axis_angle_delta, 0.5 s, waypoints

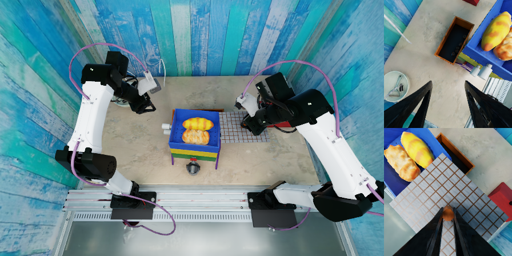R 223 -153 301, 31 33 -89, 71 -70 -1, 16. L 322 206 294, 25 -44 -86, -88 -48 -1, 59. Camera -108 22 852, 49 3 -87, 1 -100 -2

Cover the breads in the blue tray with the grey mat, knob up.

right position: 0.9 15.1 1.6; rotation: 0.19 -0.38 -0.90 7.1; gripper: 0.0
left rotation: 0.25 -0.43 -0.86 0.1; gripper: 5.8
